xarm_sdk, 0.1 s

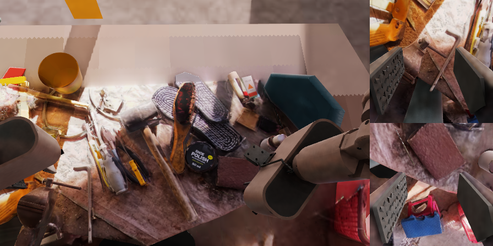R 347 -282 138, -1 0 -100, 71 -71 -1, 47. L 373 134 155, -1 6 -100, 44 -89 -6, 47. Camera 322 -100 651, 26 -8 -96, -6 -100 7
right.set_servo_cartesian([347.0, -281.8, 138.4, -179.7, 0.3, 45.1])
right.set_gripper_position(484)
left.set_servo_cartesian([373.4, 133.9, 154.8, -176.5, -0.9, 26.4])
left.set_gripper_position(487)

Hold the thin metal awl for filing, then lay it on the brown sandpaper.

right.set_servo_cartesian([346.3, -275.2, 134.0, -180.1, 0.0, 47.4])
right.set_gripper_position(442)
left.set_servo_cartesian([369.8, 121.4, 151.8, -176.4, -0.9, 25.5])
left.set_gripper_position(449)
